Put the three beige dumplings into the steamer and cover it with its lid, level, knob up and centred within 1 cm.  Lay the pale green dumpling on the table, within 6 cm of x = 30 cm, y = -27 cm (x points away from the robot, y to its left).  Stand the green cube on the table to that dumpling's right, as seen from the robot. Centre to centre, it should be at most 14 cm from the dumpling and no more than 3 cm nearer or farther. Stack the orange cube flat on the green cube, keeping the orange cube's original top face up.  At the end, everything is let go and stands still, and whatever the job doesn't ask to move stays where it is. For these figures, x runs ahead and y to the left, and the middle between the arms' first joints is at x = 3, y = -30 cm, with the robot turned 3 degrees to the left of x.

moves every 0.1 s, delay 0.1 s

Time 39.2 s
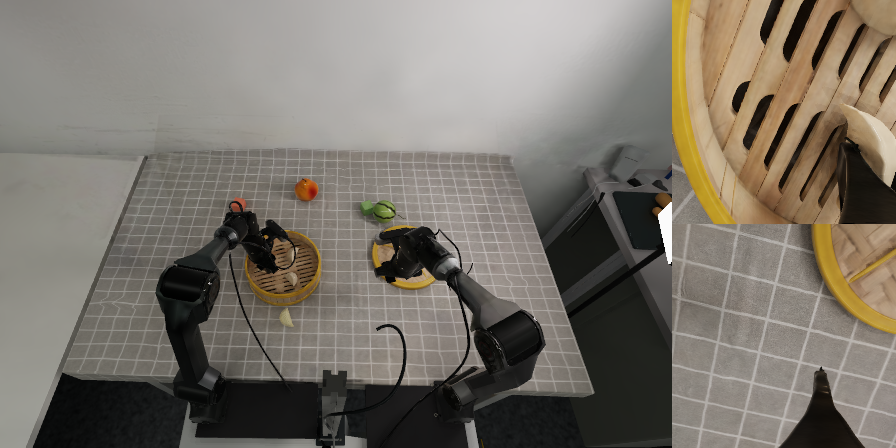C556 R544724361498599512597499524042 L455746377517598497565486426020

L499500499499499499522
L500500499499499499517
L500500499499499499508
hold
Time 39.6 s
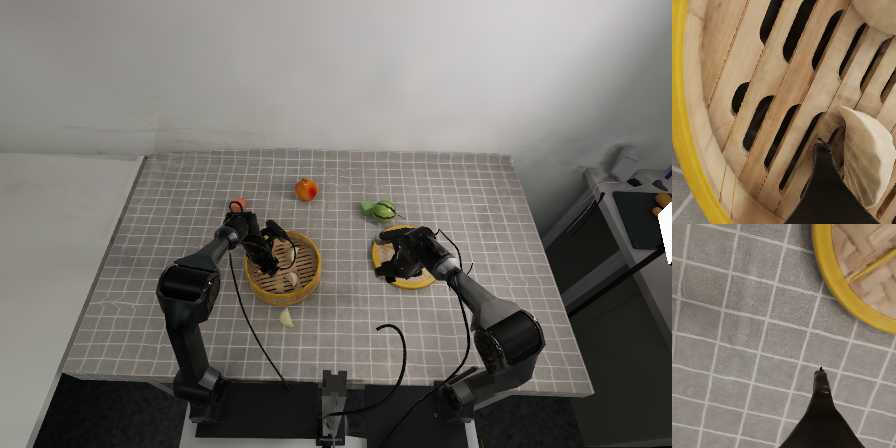C556 R544724361498599512597499524042 L455746377517598497565486425044

hold
hold
hold
hold
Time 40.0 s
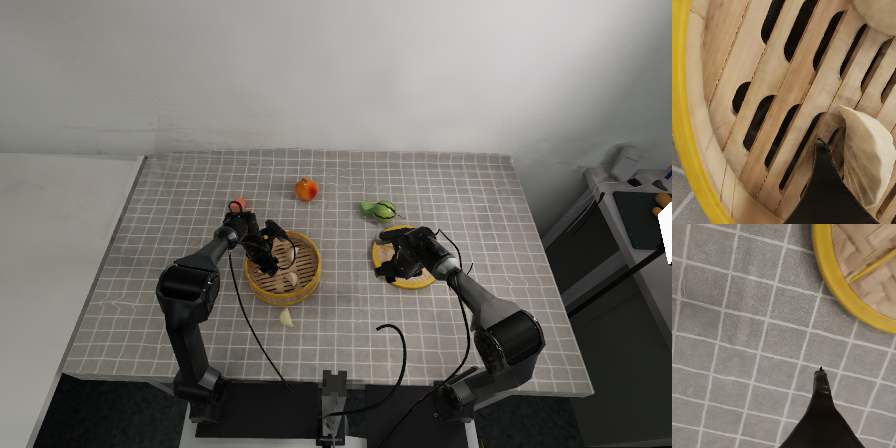C556 R544724361498599512597499524042 L455746378518598497566486426045

hold
hold
L497487500
L494474500
L483453495500497501500
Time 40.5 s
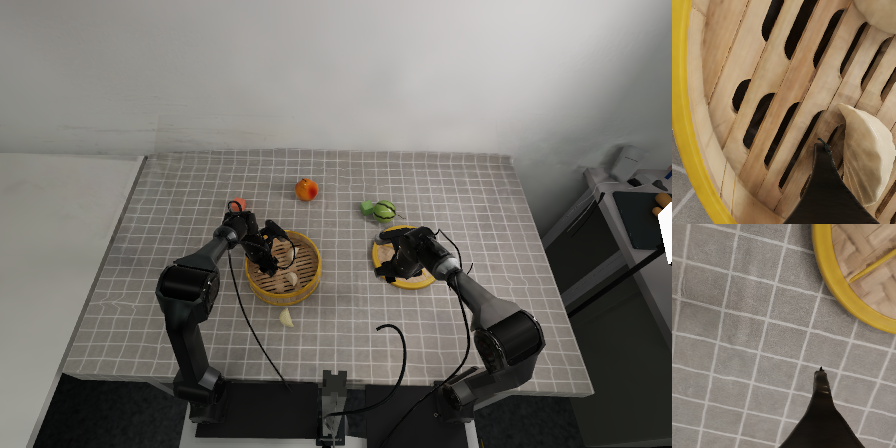C556 R544724361498599512597499524042 L454745377518598496566485426045

L473436490501493502500
L454443478502485504500
L441456467503479505500
L432477458501474506500
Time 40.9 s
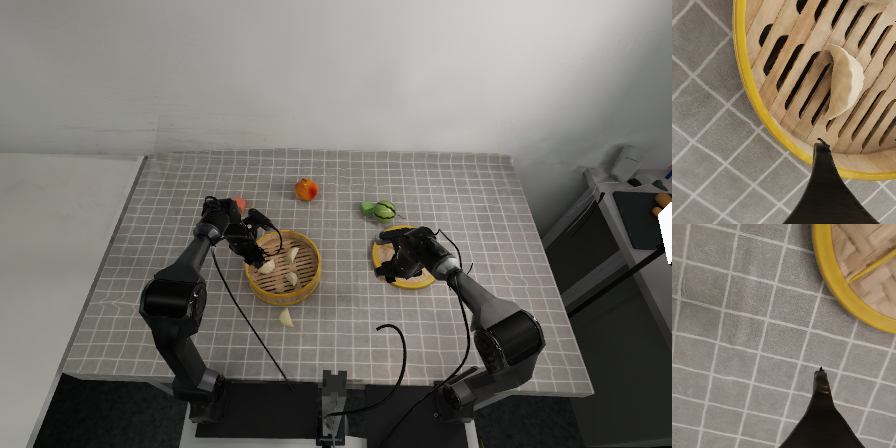C556 R544724361498599512597499524042 L444728374517598500573487433045

L429492453497472507500
L431500452496472507500
L434502454496472507500
L447501463498478505500
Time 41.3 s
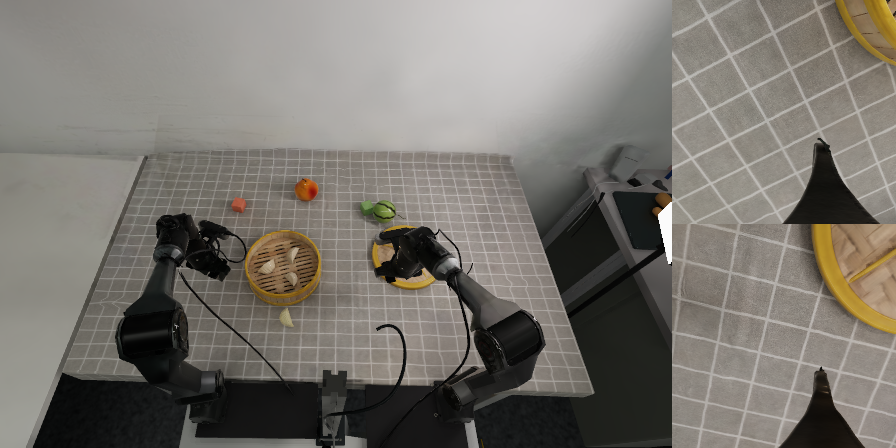C556 R544724361498599512597499524042 L421724360511599503591491460045

L460500472500483504500
L478499484500491503500
L490498492500497503500
L496498497
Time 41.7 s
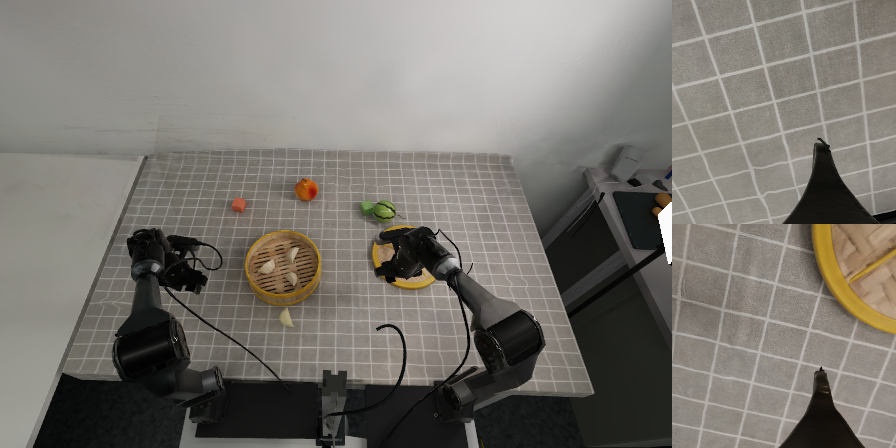C556 R544724361498599512597499524042 L409725351507600503597494478045

L498498498
L498499498
L498498498
L499499498
